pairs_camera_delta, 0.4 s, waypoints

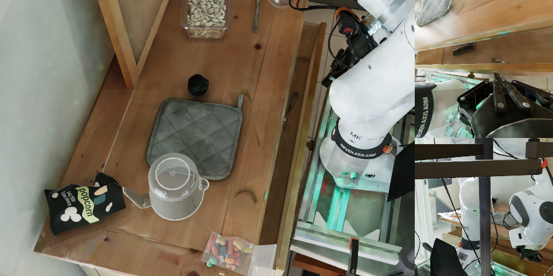R 325 -153 1401, -55 65 52, 12 -56 82, 0. Camera 1122, 0 -49 -87

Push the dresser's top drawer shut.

position x=-8 y=+23 z=+34 rotation rx=-2.9 ry=+3.2 rz=+1.2
